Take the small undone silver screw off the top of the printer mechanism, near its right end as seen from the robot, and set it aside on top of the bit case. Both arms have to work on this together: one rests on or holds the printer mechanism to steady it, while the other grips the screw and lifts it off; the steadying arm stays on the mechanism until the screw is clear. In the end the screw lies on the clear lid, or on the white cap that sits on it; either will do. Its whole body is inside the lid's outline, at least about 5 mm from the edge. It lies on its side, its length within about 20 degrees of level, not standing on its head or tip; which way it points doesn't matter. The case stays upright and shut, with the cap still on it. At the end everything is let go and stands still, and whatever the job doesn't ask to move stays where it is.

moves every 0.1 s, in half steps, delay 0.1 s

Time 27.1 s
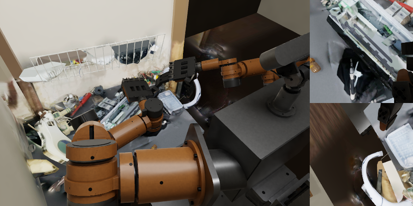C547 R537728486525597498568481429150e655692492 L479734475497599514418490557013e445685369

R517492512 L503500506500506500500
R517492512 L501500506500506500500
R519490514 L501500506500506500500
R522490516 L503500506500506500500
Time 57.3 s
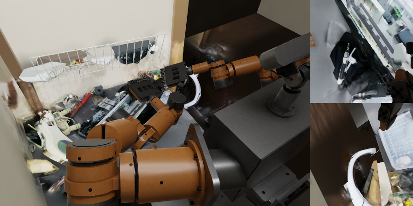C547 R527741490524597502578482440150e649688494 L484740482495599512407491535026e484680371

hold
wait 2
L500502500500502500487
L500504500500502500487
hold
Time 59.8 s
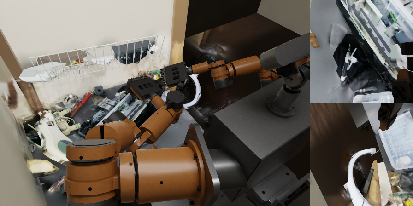C547 R527741490524597502578482440150e649688494 L485736482495599512407491536013e480683370

hold
hold
hold
R502492502 L504500500500504500500
R504486504 L508500501500506500500
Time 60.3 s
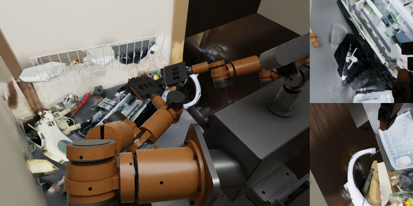C547 R527741490524597502578481440150e649688494 L486736481495599512407491536013e480684370

R509484507 L510502501500506500500
R513484509 L512500501500508500500
R515488511 L514500501500510500500
R517490512 L516502502500510500500
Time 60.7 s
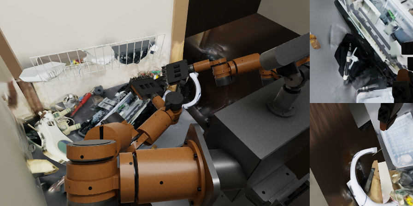C547 R529738491524597502578481440150e652686497 L489736482496599513410491542013e477686369

R519492514 L518502502500510500500
R519492514 L518502502500510500500
R519492514 L516502502500510500500
R519494514 L516502500500510500500e480498506
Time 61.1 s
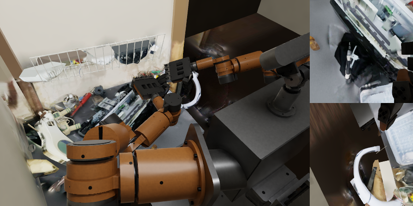C547 R533736494524597501578481440150e655684500 L492736482497599513413491548013e474687368

R519494512 L516502500500510500500e480496506
R519492512 L516498504500510500500
R519492514 L518500502500510500500
R519494514 L518500502500510500500
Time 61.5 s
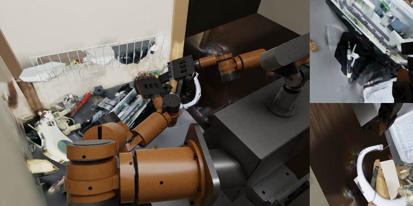C547 R537734496524597501578481440150e660683502 L496737483498599513417491555013e471687369

R519494512 L516502502500510500500
R519492512 L516502500500510500500
R519492512 L518502500500510500500
R519492512 L518504502500510500500
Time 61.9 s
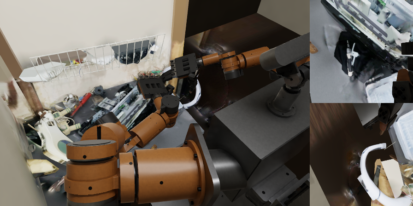C547 R541733499524597502578481440150e664681504 L500737483499599513421491561013e468687369

R519492512 L518504502500510500500
R521492512 L516504500500510500500
R521492512 L516504500500510500500
R519492512 L516504500500510500500
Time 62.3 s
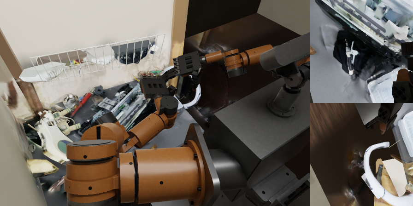C547 R546731501524597502578481440150e668679506 L504738484500599513426491567013e467687369

R519492512 L516504500500510500500
R519494512 L516506502500510500500
R519494512 L516506502500508500500
R521492512 L516506500500508502500
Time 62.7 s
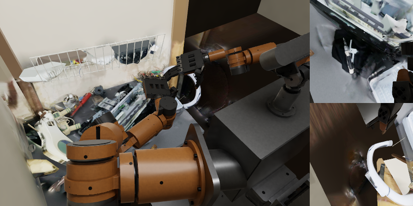C547 R550730504524597502578482440150e672677508 L507739484501599513431492572013e466688369

R521492512 L516506500502510502500
R521492512 L516506500500508500500
R519492512 L514508501500508500500
R519492512 L516508502500510500500
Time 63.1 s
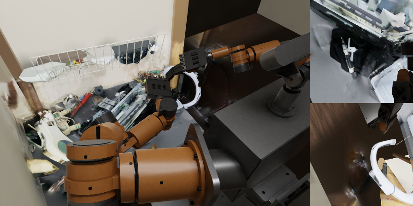C547 R554728506524597501578481440150e677674510 L511741484502599513436491576013e466687369

R519492512 L516510500500508500500
R521492512 L516508500500508500500
R521492512 L516508499500508502500
R519492512 L512508501500508500500
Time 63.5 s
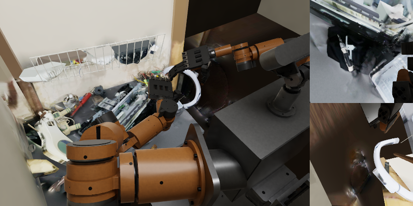C547 R558726509524597502578482440150e681671511 L514742484503599513441491580013e466687369

R519492512 L514508501500508500500
R521492512 L514508501500506500500
R521492512 L516510500500506500500
R519494512 L514510501500508500500
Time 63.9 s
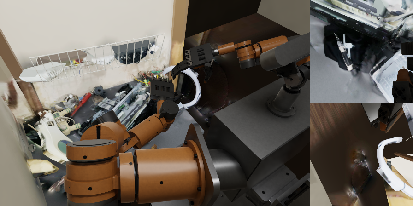C547 R563725511524597502578482440150e685668512 L517744485504599513445491583013e467687369

R519492512 L514510501500508500500
R519492510 L512508501500506502500
R513496507 L508504499
R511496507 L508506499500504500500
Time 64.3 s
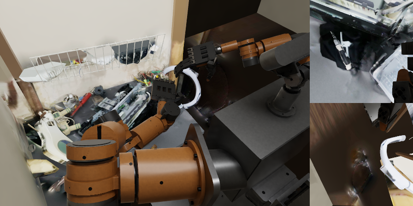C547 R567723513524597502578482440150e689665512 L520746485504599513449491586013e469686369

R513494507 L510508501
R513494507 L510508501500504500500
R511496507 L510506499
R511496507 L506506499
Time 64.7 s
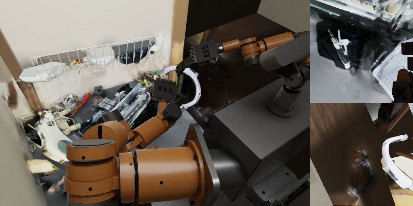C547 R569722515524597502578481440150e691664512 L522748485505599513451491587013e471686370

R511496507 L506506499500502500500
R509496505 L506504499
R509496505 L504504502502502502500
R509496505 L504504502
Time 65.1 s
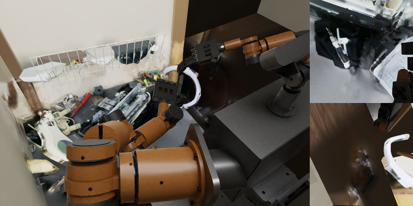C547 R571721516524597502578481440150e693662513 L523749485505599513452491587013e473685370

R507496505 L504506500
R506498503 L504504500
R506498503 L504504500500502500500e506504495
R504498504 L504504500
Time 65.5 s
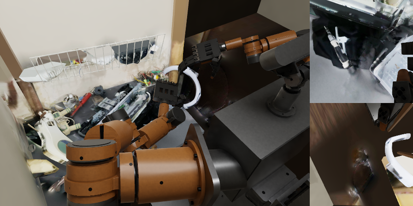C547 R573721517524597502578481440150e694661513 L524750485505599513453490588013e477684369

R502498502 L502504498
R504498502 L502502500
R504498502 L502502500
R504498504 L504502500
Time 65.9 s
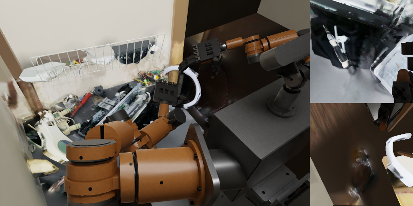C547 R573721517524597502578482440150e695660513 L524751485505599513453491588013e478685369

R504498504 L504502500
R504498502 L502502500
R502498502 L502502502
R502498502 L502502502
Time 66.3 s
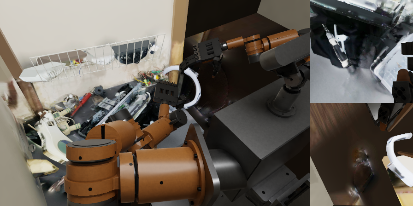C547 R574720518524597502578481440150e696659513 L525752485505599513453491588013e480684369

R504498502 L504502500500502500500e506506495
R504498504 L502504500e505508493
R504498504 L500504500
L502504500
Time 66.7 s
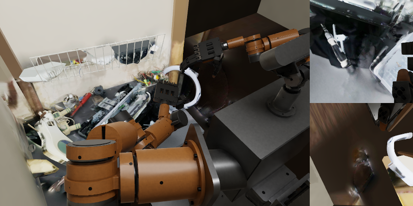C547 R575720518524597502578481440150e697659513 L525752485505599513454491588013e483684368

hold
hold
hold
hold
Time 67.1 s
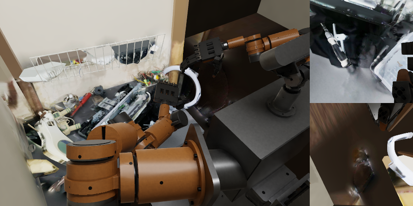C547 R575720518524597502578482440150e697658513 L525752485505599513454491588013e483684368

hold
hold
hold
L500490500
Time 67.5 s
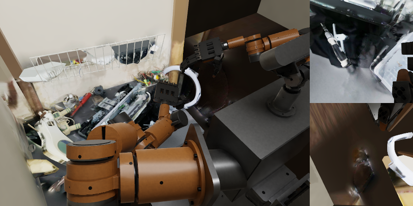C547 R575720518524597502578482440150e697658513 L525752485505599513454491588013e483684368

L500476498500500502500
L498480496
L498480496498500498513
L498476496494500501513
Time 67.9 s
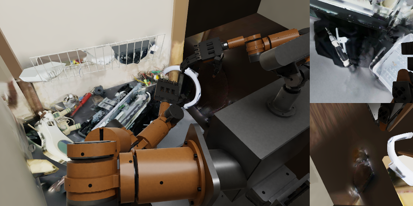C547 R575720518524597502578482440150e697658513 L525748485503599513455490589018e476691365

L498472496494498497500
L500476498496498496500
L498478496496500498513e465492513
L497474494494502499513e454486520
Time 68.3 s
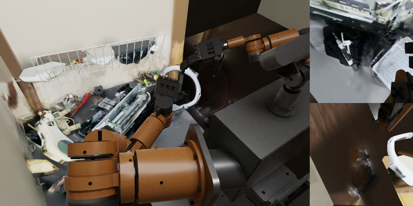C547 R575720518524597502578482440150e697658513 L525743484503600508454494589031e471693363

L496470496494502499500
L495470494
L496478496498500500500
L493482493498500500518
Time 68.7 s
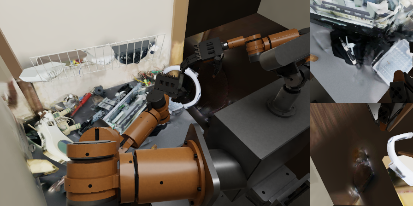C547 R575720518524597502578482440150e697658513 L524738482504600505455497589039e464691366

L491478489498500500518
L491478487498500500506
L491478487
L491478485
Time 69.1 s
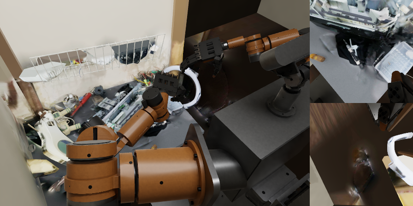C547 R575720518524597502578482440150e697658513 L522733480504600503454499589057e457689368

L491478485
L491484491
L491484489498500500519e476488506
L491482485498500500519e472488507
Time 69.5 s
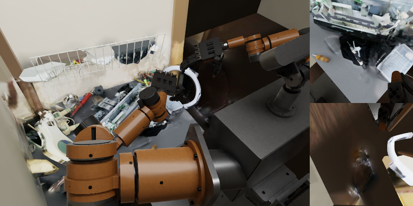C547 R575720518524597502578482440150e697658513 L520730477504600503454499589057e453689368

L489478485500500500506
L489480485
L489480485
L489480485
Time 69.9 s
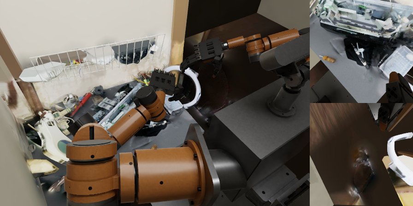C547 R575720518524597502578482440150e697658513 L518726474504600502454500589076e448687368

L491480485
L495488492
hold
hold
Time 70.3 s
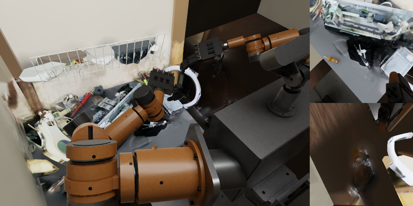C547 R575720518524597502578482440150e697658513 L516722471504600502454500589076e444686368

hold
hold
hold
hold
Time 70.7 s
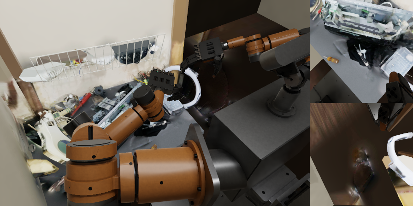C547 R575720518524597502578482440150e697658513 L516722471504600502454500589076e444686368

hold
hold
hold
hold
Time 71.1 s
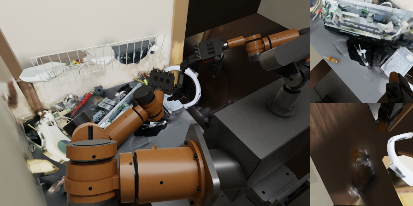C547 R575720518524597502578482440150e697658513 L516722471504600502454500589076e444686368

hold
hold
hold
hold
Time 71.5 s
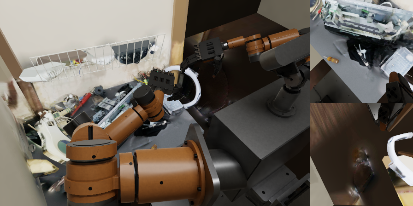C547 R575720518524597502578482440150e697658513 L516722471504600502454500589076e444686368

done
